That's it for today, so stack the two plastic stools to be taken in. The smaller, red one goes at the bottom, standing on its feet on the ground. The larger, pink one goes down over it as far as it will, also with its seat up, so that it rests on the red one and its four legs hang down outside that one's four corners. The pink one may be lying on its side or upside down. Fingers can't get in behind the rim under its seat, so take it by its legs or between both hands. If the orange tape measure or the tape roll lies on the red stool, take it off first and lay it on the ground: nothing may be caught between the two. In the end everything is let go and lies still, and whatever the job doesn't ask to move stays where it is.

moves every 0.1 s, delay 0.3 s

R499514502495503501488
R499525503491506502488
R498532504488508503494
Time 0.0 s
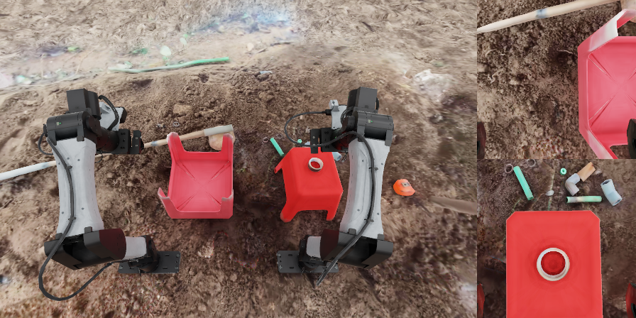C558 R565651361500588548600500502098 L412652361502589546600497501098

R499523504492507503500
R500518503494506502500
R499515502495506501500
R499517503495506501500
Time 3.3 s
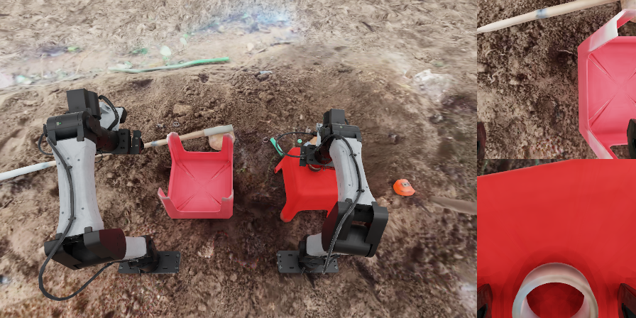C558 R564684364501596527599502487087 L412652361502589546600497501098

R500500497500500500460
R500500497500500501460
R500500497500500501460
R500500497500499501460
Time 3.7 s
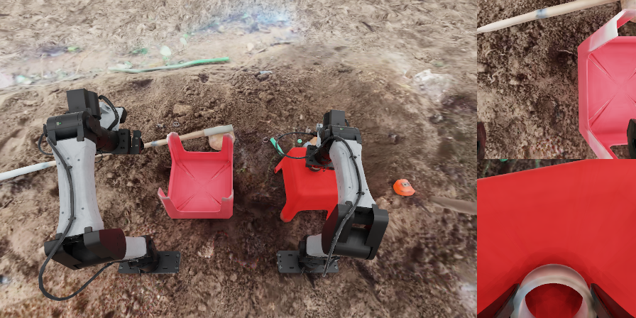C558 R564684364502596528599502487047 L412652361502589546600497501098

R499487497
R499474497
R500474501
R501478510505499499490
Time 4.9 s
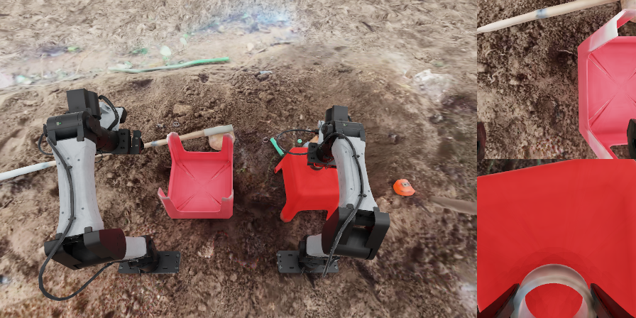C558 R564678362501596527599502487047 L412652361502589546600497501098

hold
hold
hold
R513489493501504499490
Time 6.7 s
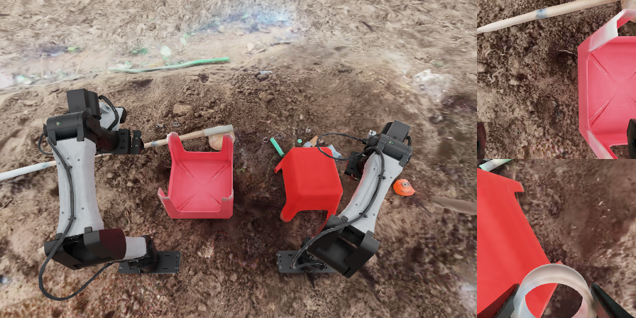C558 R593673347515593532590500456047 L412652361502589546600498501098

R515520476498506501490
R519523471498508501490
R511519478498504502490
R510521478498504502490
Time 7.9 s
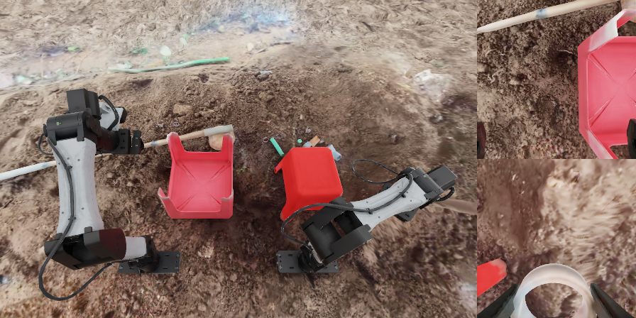C558 R616686324523595523574498433047 L412652361502589546600498501098

R508529478499503504490
R512534472498504505490
R504529481499502505490
R503529482499501504490
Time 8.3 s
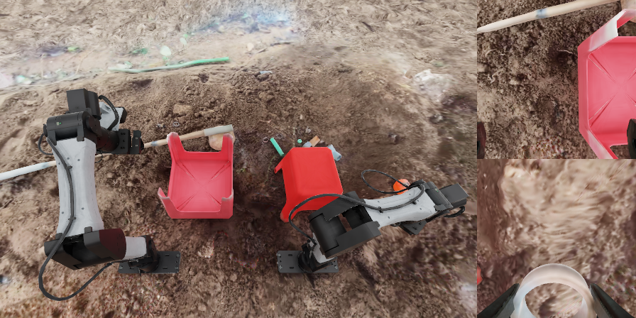C558 R623692317523595520569498428047 L412652361502589546600498501098

R506531480500501504490
R508537474499503505490
R501531482500501505490
R499533486500500504490
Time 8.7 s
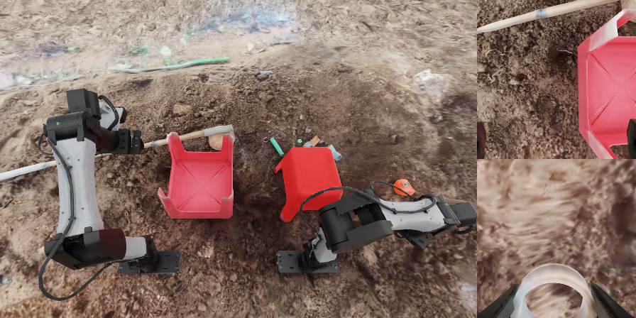C558 R629699309524595518565498424047 L412652361502589546600498501098

R501537487500500503490
R500543485500501505490
R493536490501500506490
R490532496501499505490
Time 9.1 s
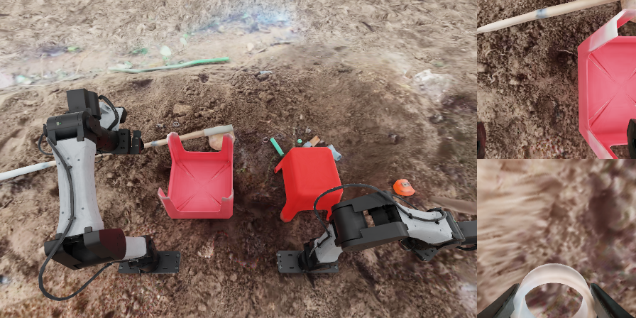C558 R635707302525595516563497422047 L412652361502589546600498501098

R489530501501499503490
R487531502501499504490
R485529502501500505490
R486525502501500505490
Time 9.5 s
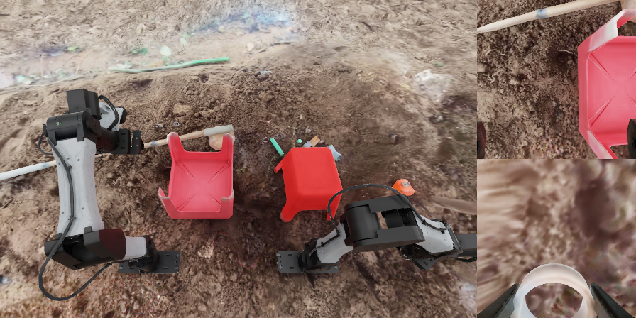C558 R637716298525596516562497421047 L412652361502589546600498501098

R487522502501500504490
R487520502501500504490
R486519502501500504490
R486519502501500505490
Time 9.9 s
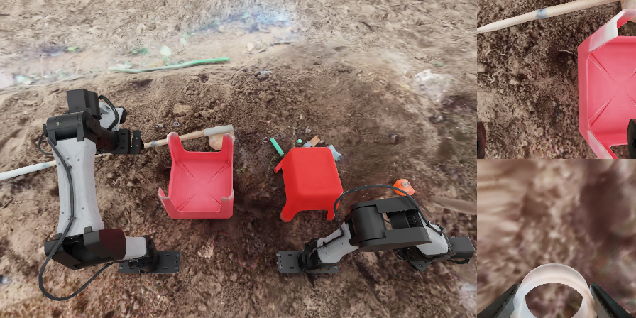C558 R637722298524596516562497422047 L412652361502589546600498501098

R486520502501500505490
R487517502501500504490
R486514502501500504490
R486511502501500504490
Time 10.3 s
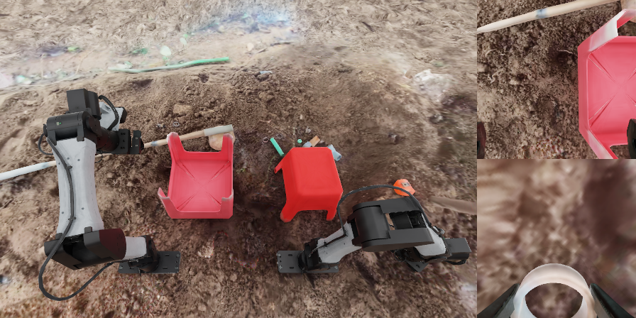C558 R637725298524596516562497422047 L412652361502589546600498501098

R487510502501500504490
R487510502501500504490
R490508502501500503490
R494505501
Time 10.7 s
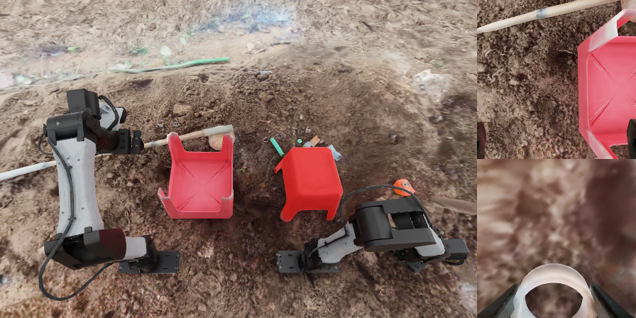C558 R637727298524596516562498422047 L412652361502589546600498501098

R497502501
hold
hold
hold
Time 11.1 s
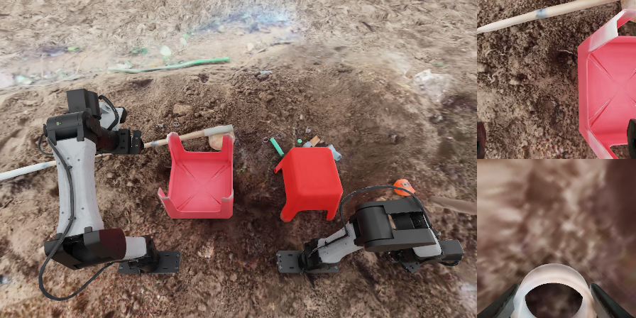C558 R634729299521596517562500422047 L412652361502589546600498501098

R500500500500500500528
R500500500500500500528
R500500500500500500523
R503502495497501499500
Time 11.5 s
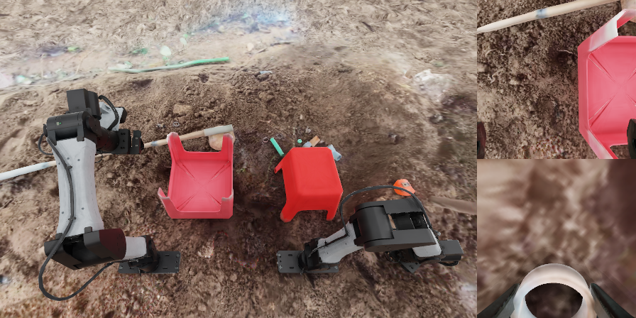C558 R634729299520596517562500422049 L412652361502589546600498501098

R502502494496501499500
R502502494496501500500
R502480494496501500500
R503457494496501499500
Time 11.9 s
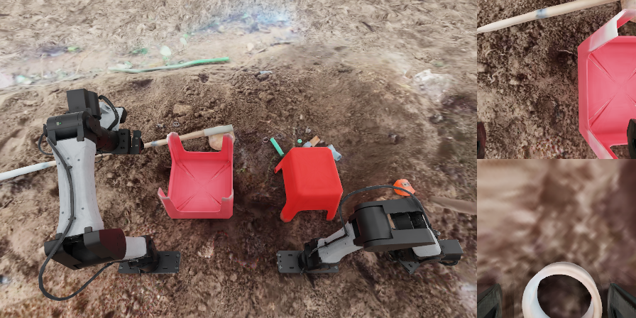C558 R633728300520596520563503422073 L412652361502589546600498501098

R508435494496501496500
R520419495497500490500
R521439496498500490500
R517464496498500491500
R509483496498500495500
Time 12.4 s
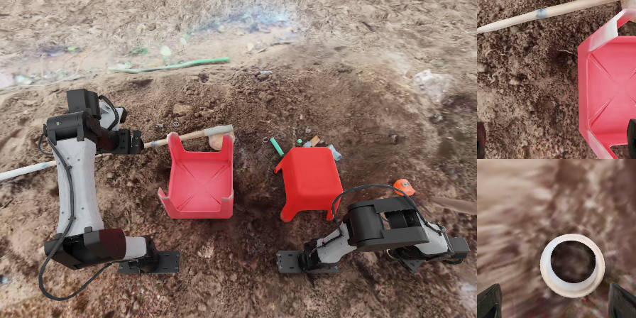C558 R629719300513597518562506422074 L412652361502589546600498501098

R506487497498501496500
R507487497498500496500
R507487497498500496500
R507487497498500496500
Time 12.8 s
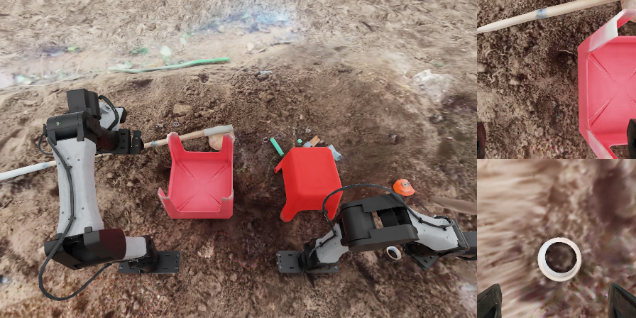C558 R632710299517597518563504422074 L412652361502589546600498501098

R505490497498500496500
R502494498
R501498499
hold
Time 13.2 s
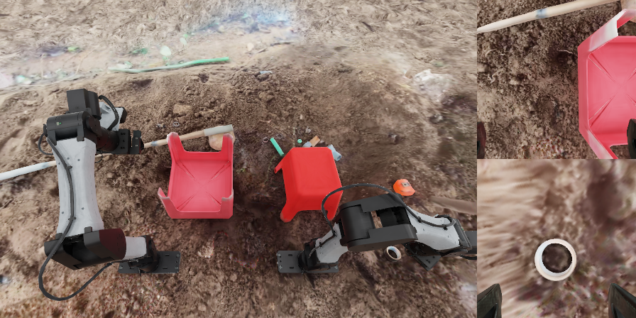C558 R634708299519597517563502422074 L412652361502589546600498501098

hold
hold
L503512497495497495495
L506524493489494489495
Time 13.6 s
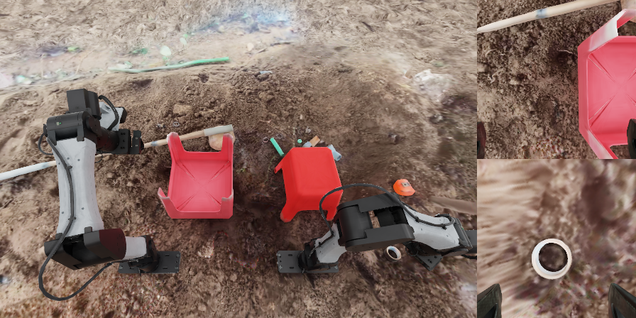C558 R634707299521596516562500422074 L412652361502589546600498501098

L508533490484492485492
L510534491483490482494
L511532491484488482492
L511530490484487482495
L511529489484487482493
